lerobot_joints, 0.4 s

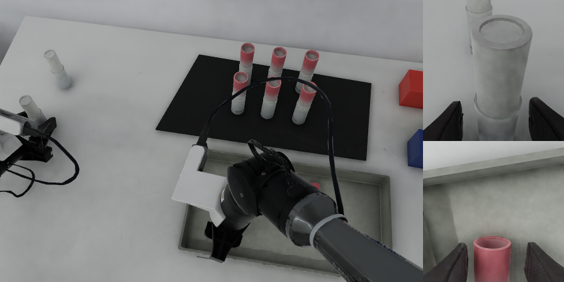R joints 43 116 -79 10 48 -46, 292 3 27, 4 19 -98, 99 -15 2, 38. L joints 24 118 -37 42 -56 -16, 422 365 28, 90 -17 -41, -18 -98 2, 44. Camera 91 -12 681, 47 8 -88, 17 -99 0
{"right_j1.pos": 42.7, "right_j2.pos": 116.3, "right_j3.pos": -78.8, "right_j4.pos": 10.4, "right_j5.pos": 48.1, "right_j6.pos": -46.4, "right_grip.pos": 42, "left_j1.pos": 24.3, "left_j2.pos": 118.0, "left_j3.pos": -37.1, "left_j4.pos": 42.3, "left_j5.pos": -56.4, "left_j6.pos": -15.7, "left_grip.pos": 49}

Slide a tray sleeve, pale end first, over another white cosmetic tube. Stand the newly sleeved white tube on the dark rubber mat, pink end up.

{"right_j1.pos": 42.7, "right_j2.pos": 117.1, "right_j3.pos": -78.3, "right_j4.pos": 11.2, "right_j5.pos": 47.4, "right_j6.pos": -46.4, "right_grip.pos": 43, "left_j1.pos": 24.3, "left_j2.pos": 117.3, "left_j3.pos": -38.1, "left_j4.pos": 43.4, "left_j5.pos": -56.0, "left_j6.pos": -16.2, "left_grip.pos": 49}
